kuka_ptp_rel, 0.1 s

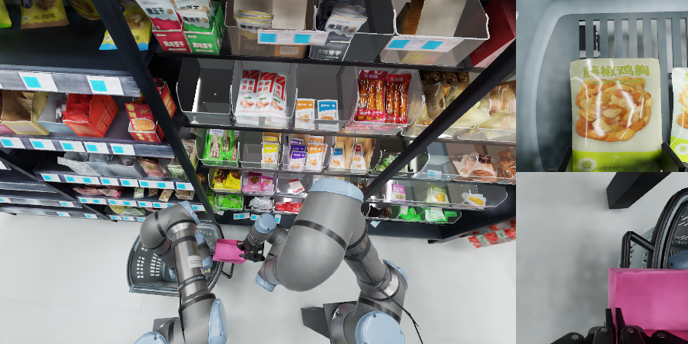R joints -34 -132 -130 2 106 -116, 316 53 545, -14 29 -95, 13 95 27, 5. L joints -70 -194 -93 7 95 -153, 370 331 97, -18 3 -98, 14 99 0, 75. Camera 114 27 1622, 51 -5 -86, -7 -100 1

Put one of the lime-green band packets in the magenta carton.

R: GRIP(0.0)
L: PTP_REL {A1 0.10, A2 1.27, A3 -1.58, A4 0.26, A5 0.02, A6 0.10}
L: GRIP(74.6)
